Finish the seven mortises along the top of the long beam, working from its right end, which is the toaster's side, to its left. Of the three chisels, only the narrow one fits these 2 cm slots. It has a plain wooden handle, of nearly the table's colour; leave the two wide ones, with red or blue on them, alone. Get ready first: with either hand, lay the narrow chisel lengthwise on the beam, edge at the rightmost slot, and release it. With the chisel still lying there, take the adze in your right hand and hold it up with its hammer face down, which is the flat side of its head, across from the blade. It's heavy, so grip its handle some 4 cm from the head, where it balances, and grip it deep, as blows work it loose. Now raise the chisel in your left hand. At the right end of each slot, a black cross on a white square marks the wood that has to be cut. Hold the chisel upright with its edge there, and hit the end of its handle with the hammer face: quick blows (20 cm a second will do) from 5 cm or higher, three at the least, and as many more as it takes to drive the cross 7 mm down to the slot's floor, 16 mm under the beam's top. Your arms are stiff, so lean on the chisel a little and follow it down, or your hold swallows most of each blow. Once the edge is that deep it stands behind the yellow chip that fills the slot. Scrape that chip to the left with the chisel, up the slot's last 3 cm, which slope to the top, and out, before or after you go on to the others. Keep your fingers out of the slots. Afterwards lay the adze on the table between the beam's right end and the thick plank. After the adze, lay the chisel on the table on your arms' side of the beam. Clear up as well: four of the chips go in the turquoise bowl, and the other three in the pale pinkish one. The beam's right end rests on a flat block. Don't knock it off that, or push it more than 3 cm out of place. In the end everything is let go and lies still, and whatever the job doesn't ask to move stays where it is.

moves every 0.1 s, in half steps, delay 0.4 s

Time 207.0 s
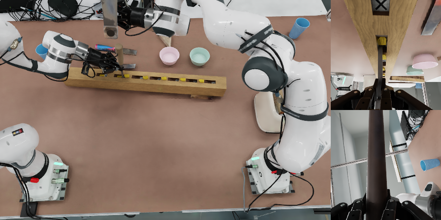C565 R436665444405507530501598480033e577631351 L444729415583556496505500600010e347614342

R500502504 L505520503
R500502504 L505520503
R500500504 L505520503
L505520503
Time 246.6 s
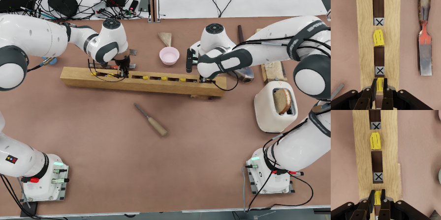C565 R547744407501600500509500600016e602606331 L447746416500600501509499600016e382615339

L500508496
L500508496
L500508496
L500508496
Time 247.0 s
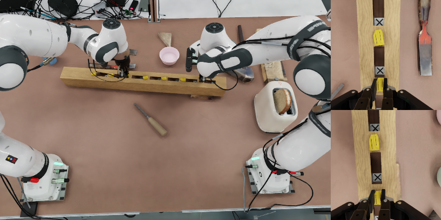C565 R547743408501600500509500600016e602606331 L447746416500600501509499600016e382615339

L500508496
L500508496
L500508496
L500508496
L500508496
R500486504 L504490500
R500468509 L510474503
R503454526 L530460520502498496490
R505444543 L551446537506494492490
R510452539 L548450533506494492490
R516462548 L558460541508494488490
R519474555 L568472548510492485490
R520482553 L568478548511492483490
R518490561 L573482555512490481490
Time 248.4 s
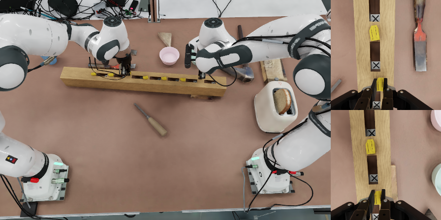C565 R545739411501600500510500600016e602606332 L450743419502600503507496600016e382615339

R515494568 L578482559514490480490
R513496563 L570480556514490482490
R512502569 L573482559514490482490
R513506572 L575484565515490483490
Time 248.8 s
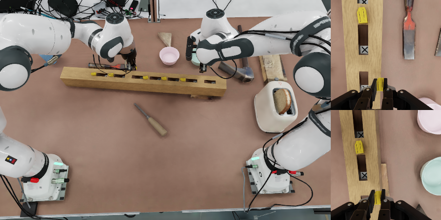C565 R547734418501600501511499599016e603606333 L458740425508599509503490599016e384617340

R512508564 L568484561514492485490
R513516567 L569492564513492487490
R514522570 L571498567513494488490
R513522563 L566498565510494489490
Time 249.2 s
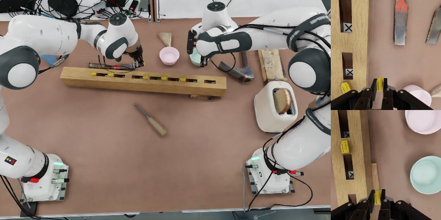C565 R548733426501600501511499599016e602608337 L469739432516597516497484599016e387620343

R513526567 L571500567510494489490
R511526571 L576502572513492488490
R512524564 L569498568512494490490
R512524569 L572500570513494488490
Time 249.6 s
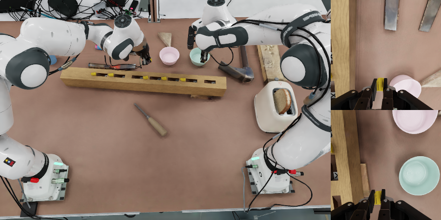C565 R549735435501600500511499599016e600612343 L478741439522595523493478597016e391626347

R513526572 L575498574513494488490
R512522564 L568496570511492488490
R510524568 L570496574511492488490
R511526571 L575496578513492488490
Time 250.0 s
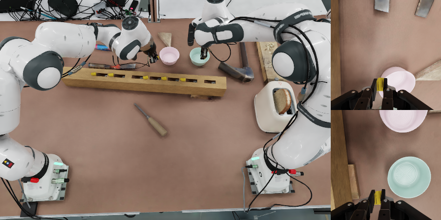C565 R550739443501600500511500599016e599617349 L488744446526593528489474596016e397634351

R510522561 L563492570512494490490
R509520549 L551492559509494491490
R508518538 L538492548508496493490
R506528528 L526502542505496494490
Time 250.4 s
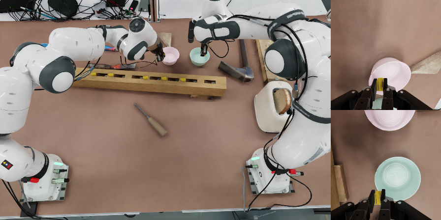C565 R552743452501600500511500599016e597622355 L497747453529590532485471595016e402644354

R505538521 L521512538504496496490
R506550519 L518522536
R507560522 L519530534
R505564525503494504490 L520534535
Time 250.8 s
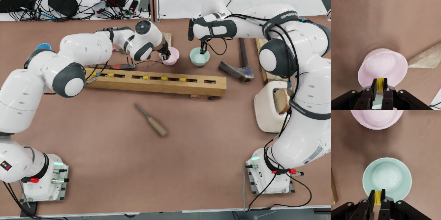C565 R552746458501600500511500599016e596627360 L504750458532588535483469593016e406654356

R504564527504496504490 L519534537
R505550525504496504490 L518520536
R504534522503496504490 L515506532
R500500500500500500490 L500500500500500500490
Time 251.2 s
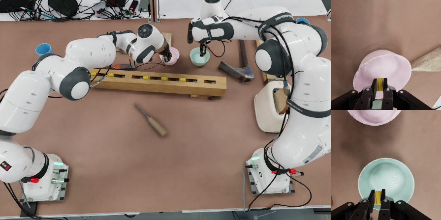C565 R553754458502600499511501599016e595631363 L506757460532588536482469593016e408661357

R500500500 L500500500
R501496498
R501496498 L496490503
R503496499 L495486506
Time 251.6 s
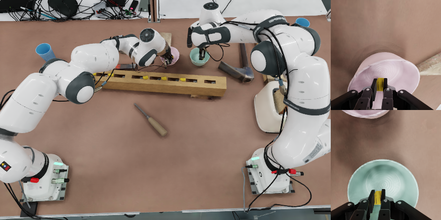C565 R553762459502600499511501599016e594635366 L509763461533587536482468593016e409668357

R503496499 L495486506
R503496499 L495486506
R503496499500500500514 L493482510
R503496499500500500513 L491478513
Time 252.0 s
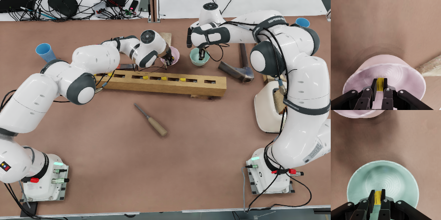C565 R552762459502600499511501599016e594636366 L509764460533587536482468593016e410669357

R501494498499500502513 L489472517501498498490
R499494497499500502505 L487468521
R499474497 L489464521502498496490
R501458498 L490464520
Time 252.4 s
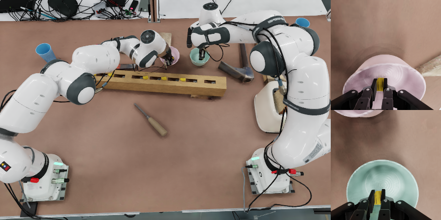C565 R553762459502600499511501599020e594636366 L509764460533587536482468593016e410669357

R501450498 L492466516
R502454496 L494470512
R503462495 L495470511501498498490
R503472495 L495472511
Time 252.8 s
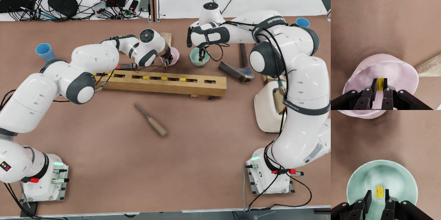C565 R553761460502600499512501599029e593635365 L508763462533587537481468593016e409669358

R504478493 L495472511
R504480493 L495472511
R504480493 L495472511
R503480495 L495472511
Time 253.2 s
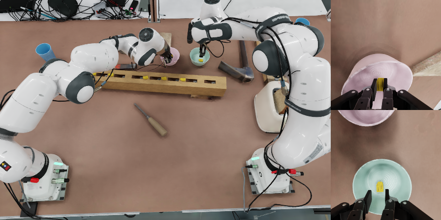C565 R552754460502600499512500599029e594632363 L507762463533587537481467593016e409669358

R503480495 L495472511
R503486495 L495472511
R503492495 L495476509
R504496496 L496486503
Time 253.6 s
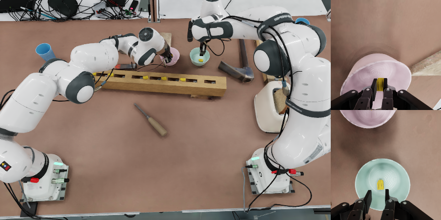C565 R552751460502600499512501599029e595631362 L507762464533587538481467592016e409668358

R504500496 L497496496
R504500496 L499504493
R502500496 L500506491
R502500496 L502504492
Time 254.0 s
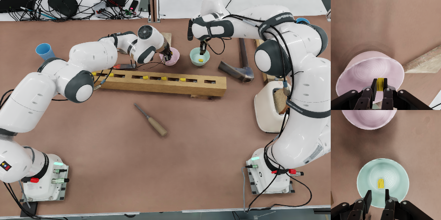C565 R552749460502600499512501599029e595630362 L507758466533586539480466592016e408667358

L503504495
L503502495
hold
hold
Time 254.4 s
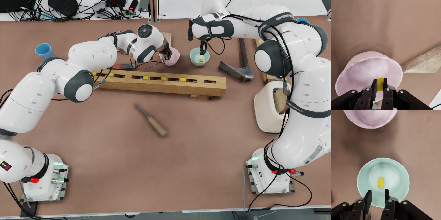C565 R553749460502600499511501599029e595630362 L506758466533586539480466592016e408667358

hold
hold
hold
hold
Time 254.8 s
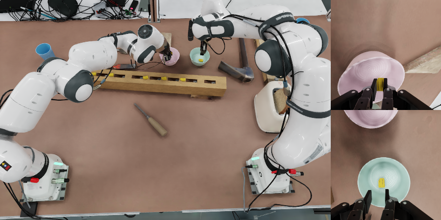C565 R553749459502600499511501599029e595630362 L507758465533586538480467592016e408667358

R499498502 L500498500500500500514
R499494502 L500498500500500500510
R499488502 L500498500500500500512
R500484500
R500480500 L504480504501500498500
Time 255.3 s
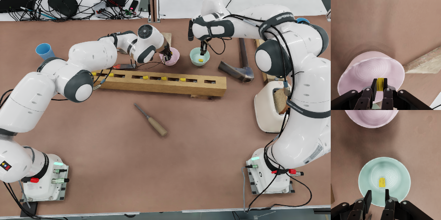C565 R553749459502600498511501599029e595630362 L507758465533586538480467592016e408667358

R501480498 L507462508504500497500
R500480496 L512438515505500494500
R498480495 L516422517508500493500
R491478482 L499426506504502496500
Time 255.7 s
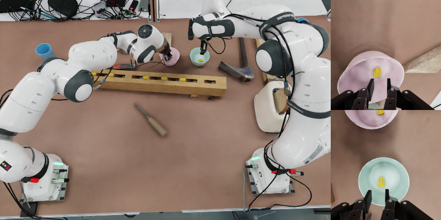C565 R553747460502600499511501599029e595629361 L507758465533586538480467592028e408666358

R485474472 L479438492
R478472460 L455454475496504503500
R474468453 L434464462495504506500
R473468451 L423468452494506508500
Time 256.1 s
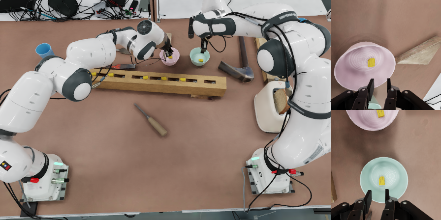C565 R553744459501600499511501599029e596628360 L508749467535584541479465591028e407663358

R475468452 L417468447494506508500
R475468452 L416468444494508508500
R475468452 L416468444494508508500
R474468453 L418468445494508508500e456410462
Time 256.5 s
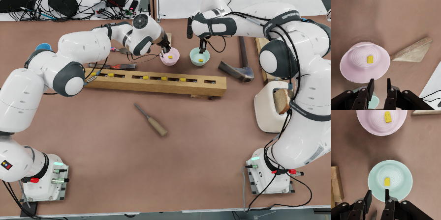C565 R550740455501600499509501600029e595624357 L503742465534585539480466592028e404653357

R474468453 L420468446494506508500e459416461
R474470453 L419468448494506508500
R474470453 L417468451494506508500
R473476452500504500500 L414474452493506510500
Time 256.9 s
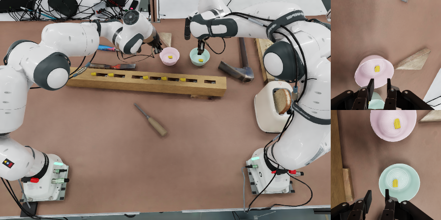C565 R546736449501600499509501600029e595620352 L491737458531588535484469594028e397639354

R473480452 L415480450490506511500
R472486450 L415486450489508512500
R470492449 L418490450488508514500
R467496450 L419490452489508512505
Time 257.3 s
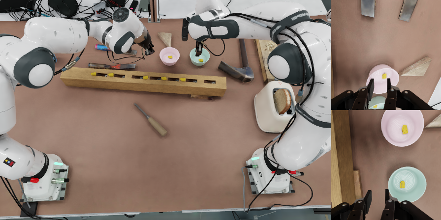C565 R542731442501600499509501600029e596617348 L480733451528591531487472595028e391628349

R466496452504504500500 L422490456487508512505
R465498453504504500506 L422490456487508512506
R466496456506504501506 L421490458487508512500
R466496456504504500507 L422490458489508512500
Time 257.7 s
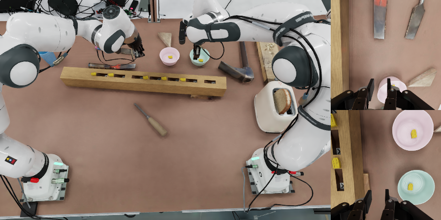C565 R538729435501600498508502600029e596614344 L467732443522594524492477597028e385620344

R466496456504504500500 L422488458490508511500
R465496458 L424488459490508511500
R465496458506502501500 L424488459490508511500
R465494458506502501500 L423486461490508511500
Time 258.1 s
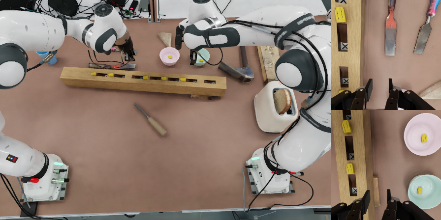C565 R534729427501600497508502600035e596612340 L455732435516597516497484599034e380615339

R468494461506502501500 L429486464490506511500
R476494472506504501500 L449486476492504507500
R479494480506504501500 L459486484496504504506
R481496484506504501500 L468488488496504504506
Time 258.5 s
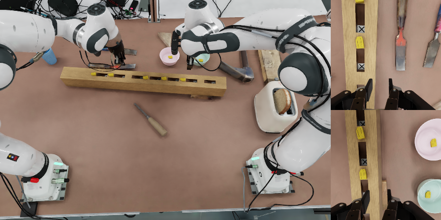C565 R529729419501600497508503600036e596610337 L442732427509599509502490600034e376611334

R480496486504504500500 L469488491496504503506
R479496487504504500500 L471488494496504503500
R480496490504504500500 L478486500
R483494494506504501500 L481486502499502502500
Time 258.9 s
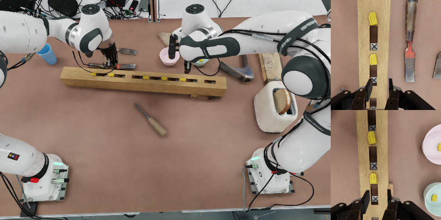C565 R526729414500600498507502600036e596609334 L433732421504600504505496600037e374608330

R485494495506504501500 L485486504
R485494495506504501500 L486486506500502500500
R485494495504504500500 L483486507500502500500
R484494496504504500500 L485488508
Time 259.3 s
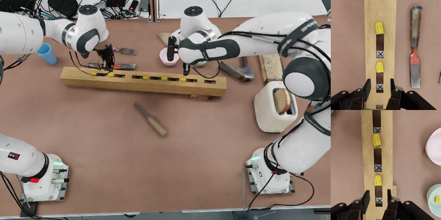C565 R525729411500600497507503600036e596608333 L428732418501600501507499600040e373607329

R487496500504504500500 L490488511
R488496501504504500500 L495486513
R489496504504504500500 L499486515
R489496504504504500500 L502486519
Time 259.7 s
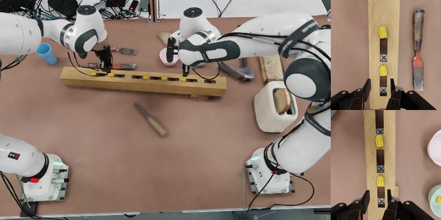C565 R524729409500600498507502600036e596608333 L426732417500600500507500600040e372606327

R489494504506504501500 L502486519
R491496504504502500500 L502486519
R496496504 L503488517
R502498505 L504490515
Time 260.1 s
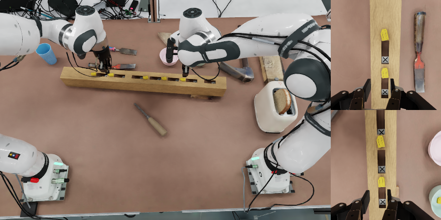C565 R524729409500600498507502600036e596608332 L425732416499600499507501600040e372606327

R504500509 L504494513
R505500507 L504500509
R504500506 L504502504
R503500504 L504504502
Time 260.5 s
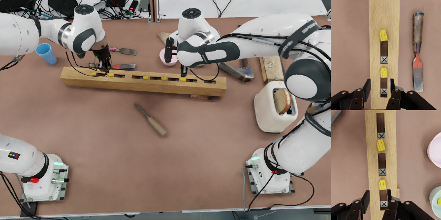C565 R522728408499600499509501600036e596608332 L425731417500600500508500600040e372605326

R503500504 L504506502
L504506502
L504506502
L504506502
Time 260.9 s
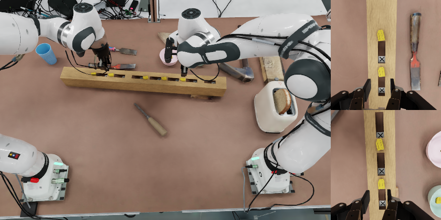C565 R522728409500600500508500600036e596608332 L425729418501600501507499600040e371605326

L504506502
L502504501
hold
hold
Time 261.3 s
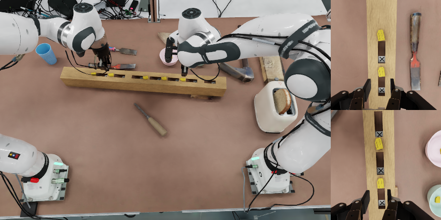C565 R523728409500600500509500600036e596608332 L425730418501600501507499600040e371605326

hold
hold
hold
R499514502 L499512497
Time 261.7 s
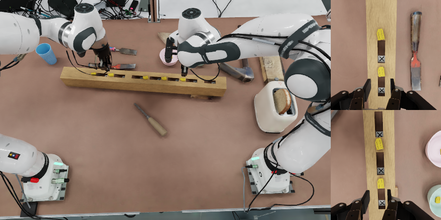C565 R523728409500600500508500600036e596608332 L425730418501600500508500600040e372606327

R499528502 L499526497
R499548502 L499546497
R499564502 L499558497
R499564502 L498558499
R496560503 L496554498
R496550503 L496544498
R498540504 L495536497
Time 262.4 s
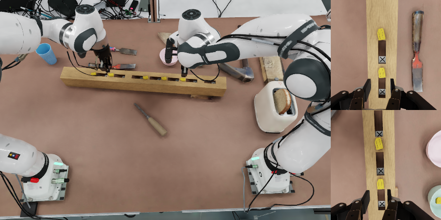C565 R523731409500600500508500600036e596608333 L425733418500600499508501600040e372607329

R499534502 L495528497
R499528502 L494522499505502503500
R499526502 L492520498505502503500
R499528502 L491520500505502503500
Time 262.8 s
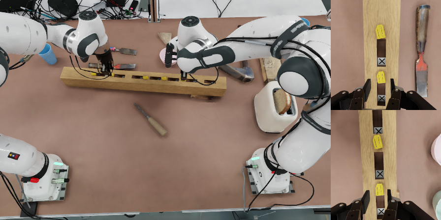C565 R523738409500600499508501600036e594610336 L426741418501600498507502600040e373609333

R499524502 L493518501505502503500
R500524500 L493518501507502504500
R502524501 L493518501507502504500
R502520501 L492514503507502504500
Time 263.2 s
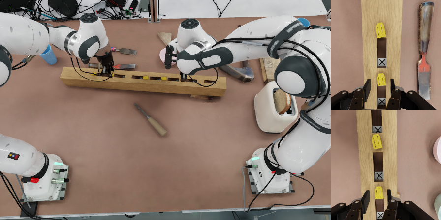C565 R522741409500600499508501600036e593611337 L426744417501600497507503600040e374610334

R502518501 L490510502507502504500
R501514503 L490506502507502504500
R501514503 L490504502507502504500
R501512503 L490504502507502504500
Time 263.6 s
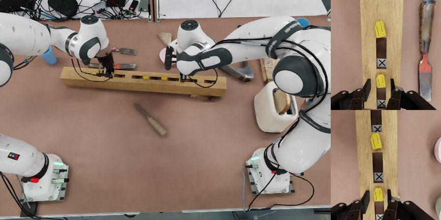C565 R522743409500600499508501600036e592612338 L426745417502600497507503600040e374611335

R502508501 L490504502507502504500
L491504500505500503500
L492502498
L495500497
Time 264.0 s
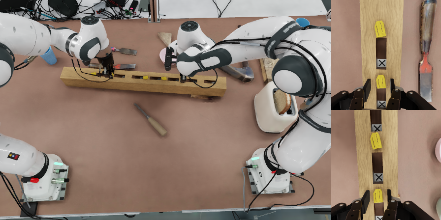C565 R522744410500600499508501600036e592612338 L426746417501600497508503600040e374611336

L496498498
L496498498
L497498496
R500500500500500500464 L497498496500500500460
